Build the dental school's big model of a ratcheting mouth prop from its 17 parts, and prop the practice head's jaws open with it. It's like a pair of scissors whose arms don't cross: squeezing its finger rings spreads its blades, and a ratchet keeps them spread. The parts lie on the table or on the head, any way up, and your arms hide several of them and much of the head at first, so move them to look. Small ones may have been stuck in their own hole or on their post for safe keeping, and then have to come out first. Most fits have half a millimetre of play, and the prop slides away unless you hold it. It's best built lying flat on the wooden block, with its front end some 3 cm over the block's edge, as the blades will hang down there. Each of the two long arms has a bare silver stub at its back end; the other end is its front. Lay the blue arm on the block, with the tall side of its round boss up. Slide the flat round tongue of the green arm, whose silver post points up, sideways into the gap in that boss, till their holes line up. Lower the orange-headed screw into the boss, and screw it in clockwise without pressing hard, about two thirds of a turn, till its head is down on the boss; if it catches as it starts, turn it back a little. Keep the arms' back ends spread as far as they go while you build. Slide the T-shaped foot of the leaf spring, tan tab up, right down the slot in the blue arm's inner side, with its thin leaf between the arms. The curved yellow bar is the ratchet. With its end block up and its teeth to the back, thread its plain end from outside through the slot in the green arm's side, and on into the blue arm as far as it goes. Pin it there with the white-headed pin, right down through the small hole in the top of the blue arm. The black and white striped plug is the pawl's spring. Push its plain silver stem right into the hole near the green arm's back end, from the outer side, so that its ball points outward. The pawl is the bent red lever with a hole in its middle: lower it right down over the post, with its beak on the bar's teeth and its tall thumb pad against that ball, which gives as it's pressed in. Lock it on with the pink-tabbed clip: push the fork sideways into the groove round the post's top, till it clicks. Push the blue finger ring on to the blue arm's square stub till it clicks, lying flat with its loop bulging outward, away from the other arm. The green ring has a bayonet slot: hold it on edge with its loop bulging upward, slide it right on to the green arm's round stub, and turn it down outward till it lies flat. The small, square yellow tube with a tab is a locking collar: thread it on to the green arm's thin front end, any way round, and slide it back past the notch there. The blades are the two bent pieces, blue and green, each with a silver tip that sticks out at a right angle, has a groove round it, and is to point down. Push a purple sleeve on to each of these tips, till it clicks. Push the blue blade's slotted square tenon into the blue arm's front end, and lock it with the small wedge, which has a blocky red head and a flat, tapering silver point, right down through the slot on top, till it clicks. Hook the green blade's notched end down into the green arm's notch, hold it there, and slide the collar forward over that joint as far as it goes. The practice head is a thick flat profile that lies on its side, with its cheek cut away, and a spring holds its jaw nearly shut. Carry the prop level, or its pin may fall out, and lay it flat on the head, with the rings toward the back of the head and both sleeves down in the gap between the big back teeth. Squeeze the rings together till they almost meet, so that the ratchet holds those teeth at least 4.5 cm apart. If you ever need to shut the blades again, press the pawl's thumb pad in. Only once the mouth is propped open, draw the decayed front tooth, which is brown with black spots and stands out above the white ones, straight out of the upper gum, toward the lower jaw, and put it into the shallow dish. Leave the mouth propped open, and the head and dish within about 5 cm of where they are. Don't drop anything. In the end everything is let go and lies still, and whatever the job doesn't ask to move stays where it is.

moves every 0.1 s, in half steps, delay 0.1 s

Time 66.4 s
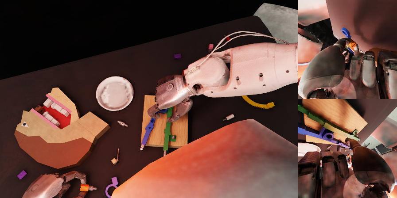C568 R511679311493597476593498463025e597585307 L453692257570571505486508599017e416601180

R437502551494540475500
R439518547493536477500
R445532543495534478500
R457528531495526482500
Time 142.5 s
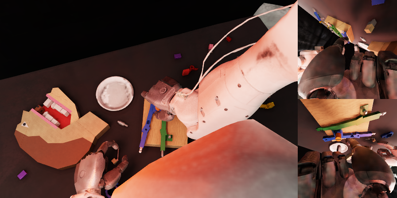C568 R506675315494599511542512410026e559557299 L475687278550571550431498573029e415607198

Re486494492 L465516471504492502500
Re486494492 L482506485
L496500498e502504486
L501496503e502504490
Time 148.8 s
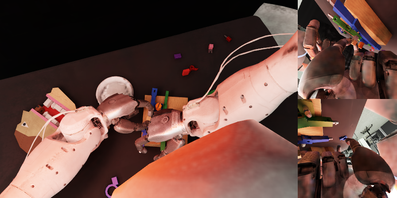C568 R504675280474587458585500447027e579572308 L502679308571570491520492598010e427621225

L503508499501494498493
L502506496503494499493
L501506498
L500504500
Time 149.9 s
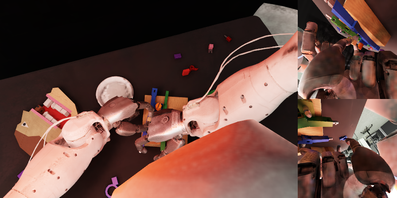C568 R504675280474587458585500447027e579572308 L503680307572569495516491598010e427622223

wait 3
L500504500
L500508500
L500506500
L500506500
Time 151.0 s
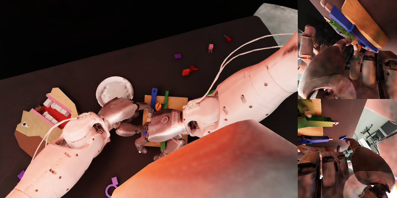C568 R504675280474587458585500447027e579572308 L502682307572570495516491598010e428622224

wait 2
L500502500
L500506500
L500508500
L501508498
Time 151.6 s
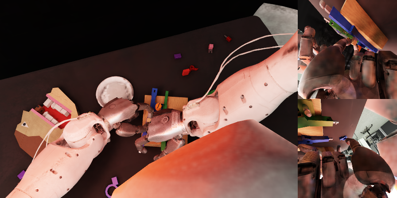C568 R504675280474587458585500447027e579572308 L502684307572570495516491598010e428623224

L501508498
L500508500
hold
hold
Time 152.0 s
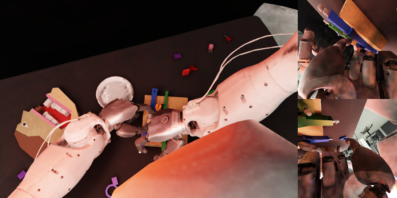C568 R504675280474587458585500447027e580572308 L503684307572569495516491598010e429623224

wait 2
R519502506503504499500 L500500500501500498516
R537504515503508497500 L500500500501500498516
R558506526505512494500 L496488500500500500511
R573508533508516493500 L488474501
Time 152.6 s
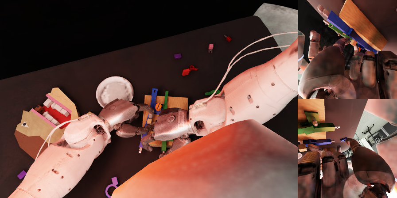C568 R511677282474589461582499443027e585570307 L503684307572569495516491598021e428623224

R589508541509520491500e570484492 L484468501
R602510546509524489500e583486487 L484466501
R606512548509526489500 L490478502
R605512545511524490500 L495494502
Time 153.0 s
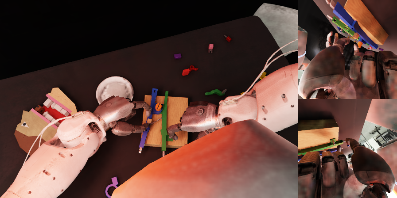C568 R535679293477594474570497428027e600566304 L500678307572569495516491598021e426620222

R606512546511524490500
R606510548509524489500e582494469 L500498500
R606510548509524489500e587498463
R606512546510526492500
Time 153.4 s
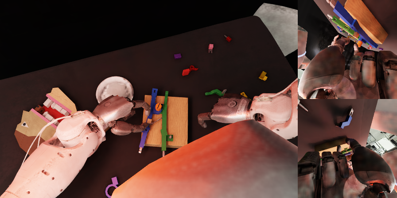C568 R555682301480597483558498418027e612564299 L500678307572569495516491598021e426620222

R606512546511524490500
R606512548509524489500
R606512548509524489500e558502460
R606512546511524490500e558506458
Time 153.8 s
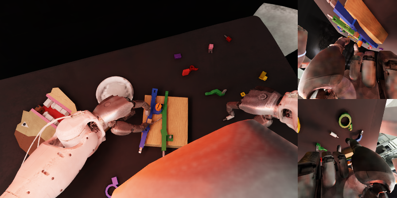C568 R578685311487599494542500409027e623563293 L500678307572569495516491598021e426620222

R606512546511524490500
R604510547511524490500
R591510541509522491500
R581510535508518493500e532512473
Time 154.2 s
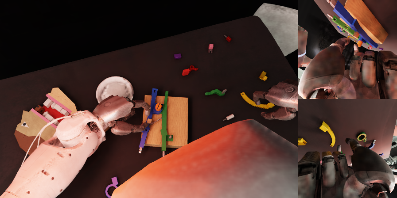C568 R600687321495600503526505403027e631565287 L500678307572569495516491598021e426620222

R563506526507514494500e532514473
R546506519504512495500
R524502511501506498500
R505500502
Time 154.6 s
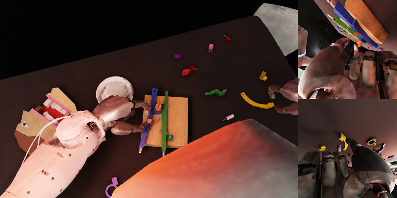C568 R610689325498600507518507402027e635566284 L500678307572569495516491598021e426620222

hold
hold
hold
R498512499500502500500
R498524499502504501500
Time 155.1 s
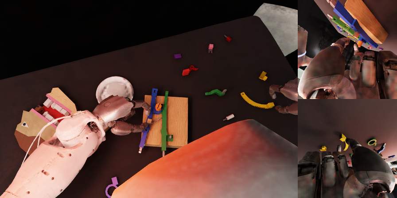C568 R610689326498600507518507402027e635568284 L500678307572569495516491598021e426620222

R499524497500504500500
R499522497
R498522499e517528486
R501522498500502500500e517528486
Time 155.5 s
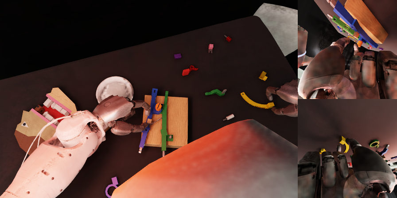C568 R609694325498600507516507402027e637572283 L500678307572569495516491598021e426620222

R503514499
R501510498
R500508500
R500506500500500500472
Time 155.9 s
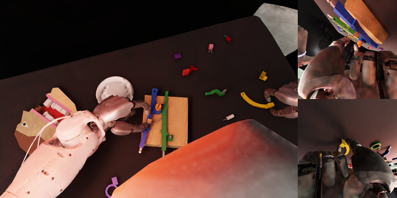C568 R609697325498600507515507401027e639576282 L500678307572569495516491598021e426620222

R500502500500500500472
R500500500500500500492
R500500500500500500492
R500500500500500500492
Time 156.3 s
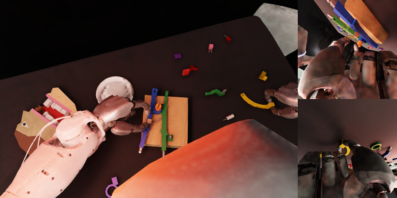C568 R609697325498600507515507401011e639575282 L500678307572569495516491598021e426620222

R500488500
R500476500
R497482501
R497482503
R500476500
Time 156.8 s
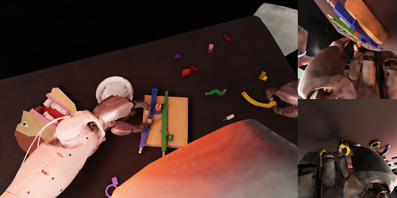C568 R609692325498600507515507401011e638571281 L500678307572569495516491598021e426620222

R499470502
R498482504
R498494504
hold
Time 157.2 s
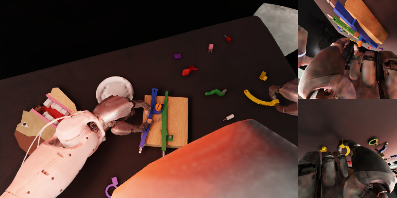C568 R609690325498600507515507401011e637568282 L500678307572569495516491598021e426620223

hold
R481498498502490501492 L503494512500504509500
R463494499502480501492 L505488522501510516500
R442492498500466500492 L510480535504516526500
R427490497500456500492 L514478546504518535500
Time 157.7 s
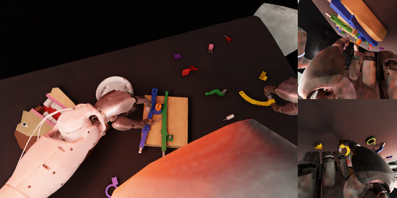C568 R602688325497600507530508405011e635568284 L500676312563577491524492597021e428617229

R417488495502450501492 L517484554507520538478
R409486496503446499492 L518496557508524541478
R407486497501444498492 L518512552505522537500
R408486495501444498492 L516524547504518535500
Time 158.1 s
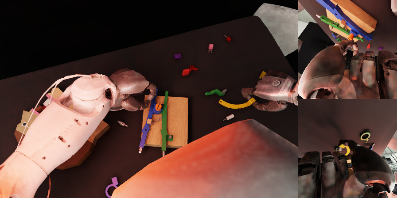C568 R581685325494600507568509427011e626567291 L504676325533593487542498591000e436612243

R408486495502444501492 L517540530503514523500
R405486496502444501492 L519548517502508514500
R406488495502444501492 L511544505501504507500
R406488495502444501492 L507532499
